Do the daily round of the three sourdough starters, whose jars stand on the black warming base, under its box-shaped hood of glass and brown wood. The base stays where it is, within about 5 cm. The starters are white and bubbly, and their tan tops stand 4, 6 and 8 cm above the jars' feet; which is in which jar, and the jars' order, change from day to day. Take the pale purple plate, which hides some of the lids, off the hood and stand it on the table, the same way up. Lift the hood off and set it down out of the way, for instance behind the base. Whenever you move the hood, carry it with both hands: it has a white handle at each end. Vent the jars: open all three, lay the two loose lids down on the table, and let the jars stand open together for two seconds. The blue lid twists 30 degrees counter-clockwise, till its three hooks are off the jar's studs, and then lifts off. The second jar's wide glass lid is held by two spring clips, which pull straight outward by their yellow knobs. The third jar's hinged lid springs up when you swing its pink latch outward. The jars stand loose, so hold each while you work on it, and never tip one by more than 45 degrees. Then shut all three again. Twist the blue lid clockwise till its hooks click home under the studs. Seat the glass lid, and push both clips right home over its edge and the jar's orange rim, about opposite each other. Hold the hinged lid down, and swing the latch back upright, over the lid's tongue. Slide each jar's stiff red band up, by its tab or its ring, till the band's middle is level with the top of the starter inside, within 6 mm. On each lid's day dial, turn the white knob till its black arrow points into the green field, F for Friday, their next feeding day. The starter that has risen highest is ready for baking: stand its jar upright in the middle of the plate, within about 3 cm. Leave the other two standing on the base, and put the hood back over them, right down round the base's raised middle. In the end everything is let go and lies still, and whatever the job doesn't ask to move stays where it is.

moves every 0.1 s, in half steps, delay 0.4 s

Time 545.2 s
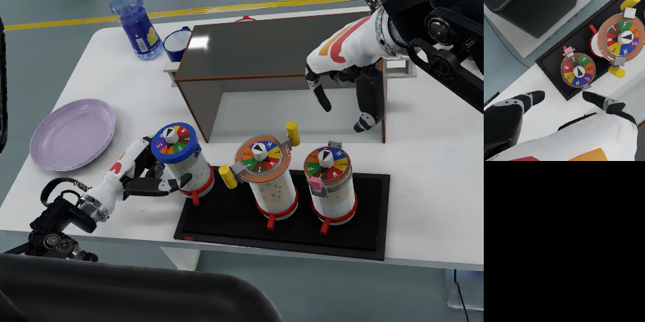C551 R502619352486598489437500578045e562577281 L428656378596525511488501599065e350629292

L402488568502472500490
L402486570502474500490
L399480574504474499490
L399480574504474499490
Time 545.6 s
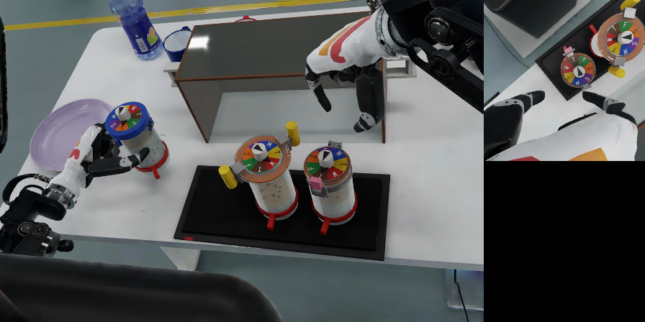C551 R502619352486598489437500578045e562577281 L407654391591525533466501594065e348627291

L402480576504472499490
L402480576504472501490
L413480570504476499490
L422480566504478499490
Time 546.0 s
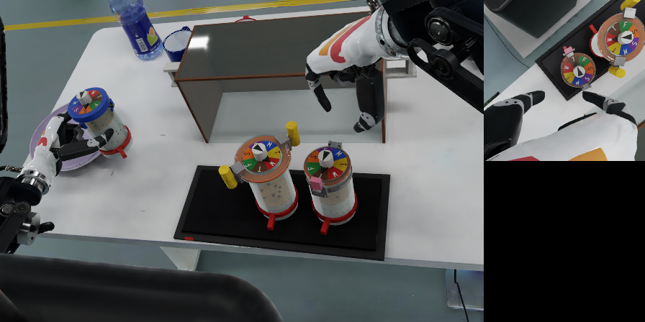C551 R502619352486598489437500578045e562577281 L386653405583526549449502586065e349626295

L450502545506486499490
L475526528506492499490
L493540514
L502536508
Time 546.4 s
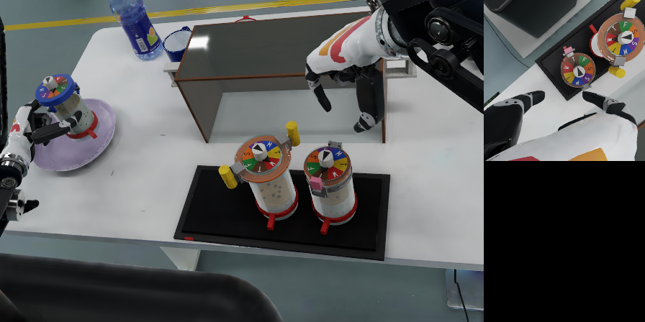C551 R502619352486598489437500578045e562577281 L367653418573527563434501575065e352626302

L503528505
L503524505
L503506505
L503502503
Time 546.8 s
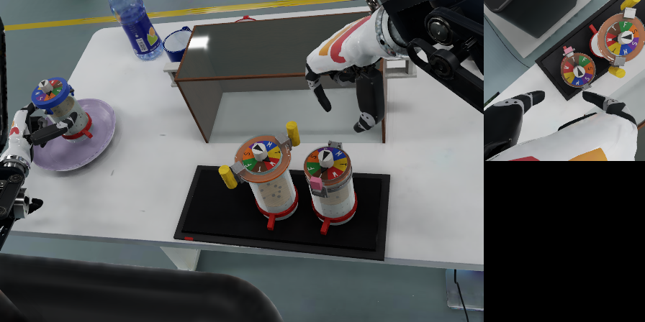C551 R502619352486598489437500578045e562577281 L364661421570526566432500573065e357627307

hold
hold
hold
hold
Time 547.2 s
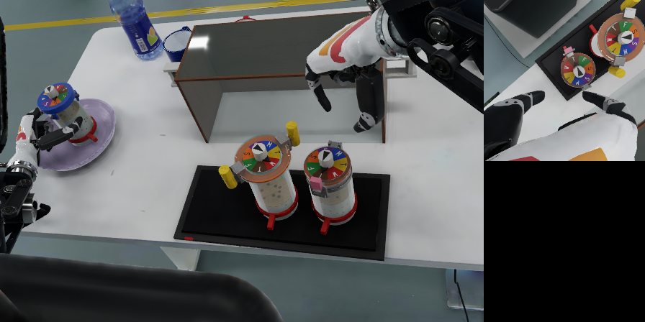C551 R502619352486598489437500578045e562577282 L364664422570525566432499573065e360628309

R477508499505486497500 L502502500500500498535
R457514499511470496500 L502502500500500498535
R430520496513452495500 L500500500500500498523
R418524497517442494500 L496498501500498500506
R409526497519438494494 L496498501
R409526497517440494494
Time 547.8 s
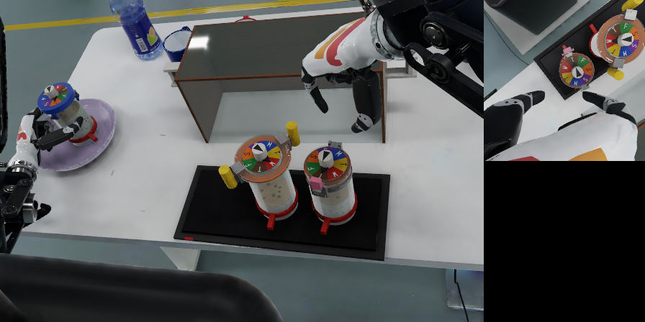C551 R498621352489599492430498571045e561577284 L364664422571525566432500573085e360628309

R409526497517438494495 L485484485
R409526497519438494500 L469472472
R413524496519442492500e440484556 L452468459
R420522497517446492500e435478553 L447466454
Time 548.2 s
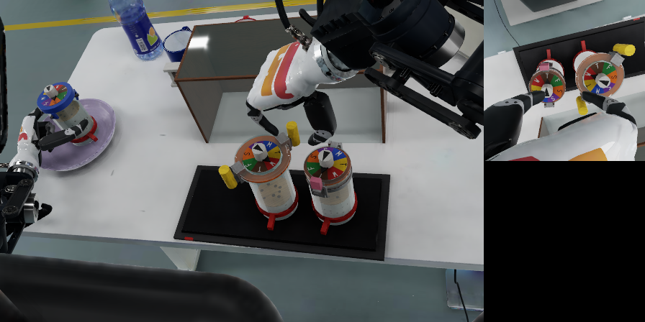C551 R481626352495600502406495534041e555578294 L364664422570525566431500573088e358628308

R441516500513460495500 L461482451
R457512499508472498500 L477500452
R480506500503486497500 L517506437
R494500501 L549504422
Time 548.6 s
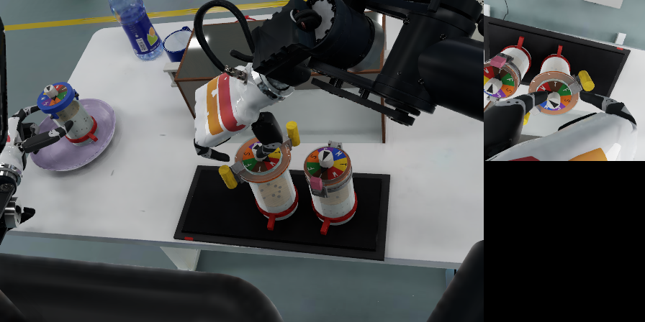C551 R464631351497599514400499491038e544577304 L357657415571524567431500573088e352627300

L574508407
Re494474499 L581510399
Re492468500 L591512401498508498500e517520417
L597510408498512498500e530524420
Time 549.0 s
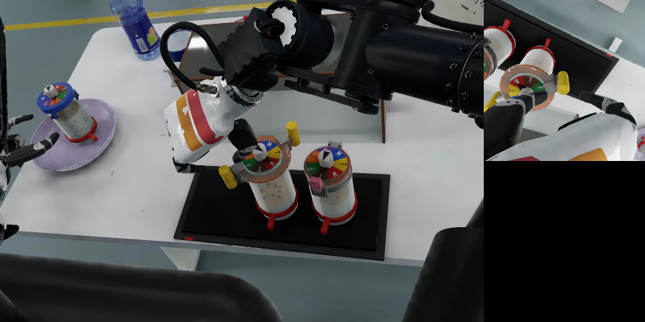C551 R459633351497599517402501479038e537572308 L360655403570524567431499572088e347626289

L606514420495518495500
L612508431497524497500
Re491472498 L614502451500534498500e524516477
Re489468498 L619502465500540498500e525520495
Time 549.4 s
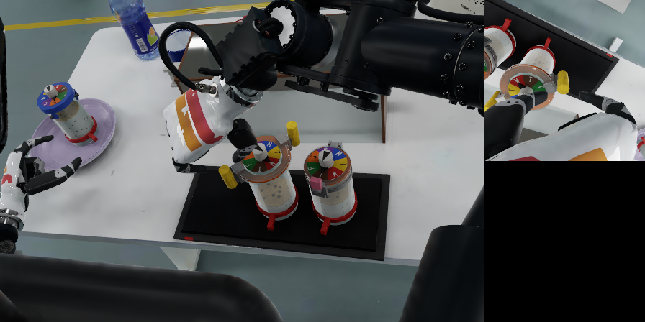C551 R458632351497599517402501479038e536569308 L378655384573525563435498576088e347628275

L625502472500542498500
L626496479500544498500
L623494484502542500500
L623494484504540499500
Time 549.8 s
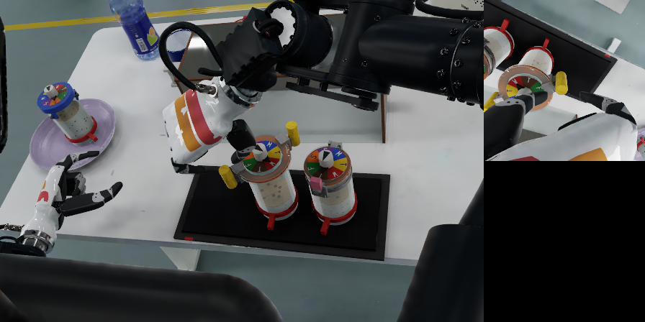C551 R458633351497599517402501479038e536568308 L403657373586526543455500589088e351631270

Re489474498 L623494484502538498500
Re487472499 L625494484502538500500
L612492487502534500500
L598490489502528498500
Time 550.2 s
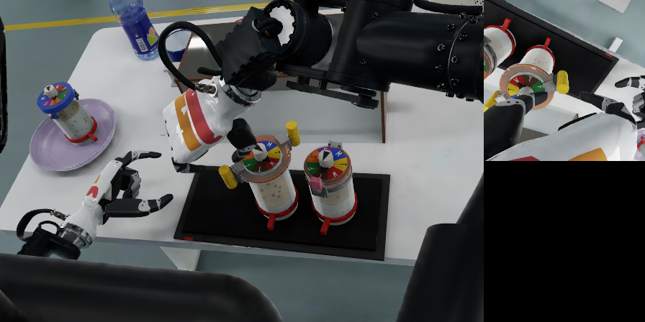C551 R458633351497599517402501479038e535566308 L429658367596525514486501599088e355634278

L572494493502520498500e539516531
L552494495502514500500e531512522
Re491482498 L528496498502506500500
Re491484498 L510496500
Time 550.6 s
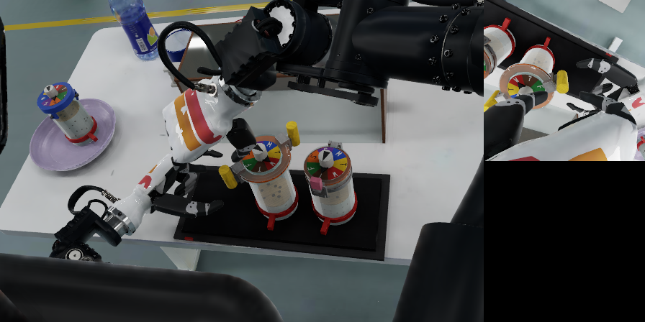C551 R458632351497599517402501479038e534563308 L452659363596525490511501599088e361637287

hold
hold
hold
L518502496
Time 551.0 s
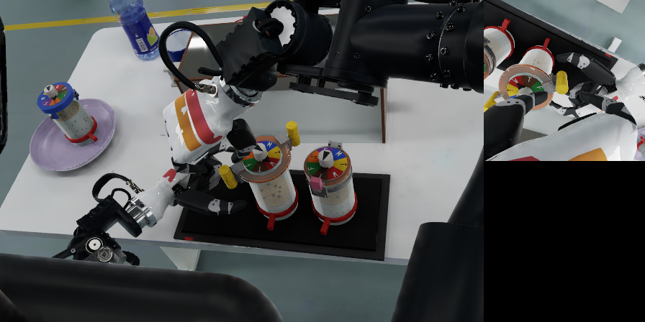C551 R458633351497599517402501479038e533562308 L458658362595525484517500599088e365639291

L532508495
L542510493
L545508492
L540506494
L532504495
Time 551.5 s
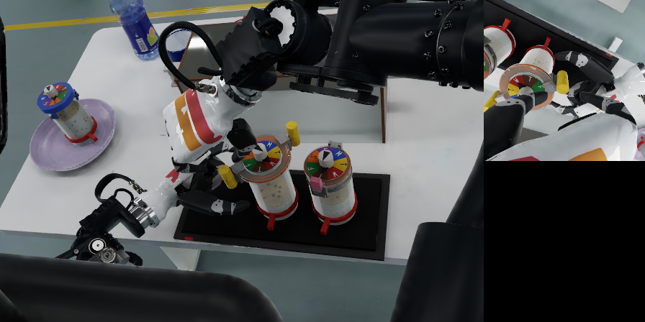C551 R458633351497599517402501479038e533561308 L461659362595525484517500599089e367640291

L516502499500500498460e505498515
L506500501500500498460e497496513
L497500505500500502460
L498502502500500502460
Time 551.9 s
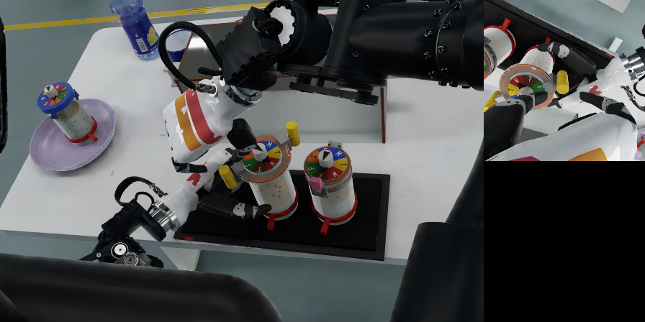C551 R458633351497599517402501479038e533561308 L469661360595525484517500599089e372641293

L498502502500500500460
L498502502500500500460
L496504501
L496506501
